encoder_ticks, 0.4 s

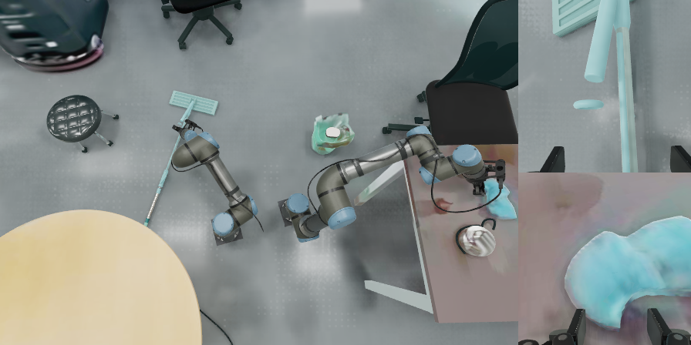R joints -178 -100 -56 -75 70 24, -209 -885 808, -35 -61 -71, -87 50 -1, 55. L joints -70 -151 -94 18 94 59, 787 368 85, 63 26 -73, -41 -69 -60, 87. Camera -284 89 1960, 31 -9 -95, -27 -96 0
19,908,1412,1196,2845,2321,55,1249,329,981,2248,3113,2722,87

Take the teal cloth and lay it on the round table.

18,907,1411,1198,2844,2321,0,1249,329,981,2248,3113,2722,87
